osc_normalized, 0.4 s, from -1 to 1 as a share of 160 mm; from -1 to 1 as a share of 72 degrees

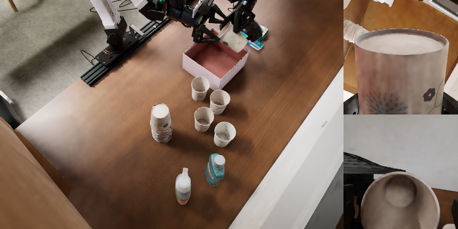R 381 -84 264, 97 24 -10, 24 -97 1, 88. L 406 -69 249, 24 -97 -2, 45 10 89, 66. Camera 665 -661 871, -30 35 -89, 76 65 0

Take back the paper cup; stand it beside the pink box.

[0.000, 0.002, 0.006, 0.000, 0.000, 0.002, -0.44, 0.000, 0.000, 0.002, 0.000, -0.005, -0.001, -0.28]
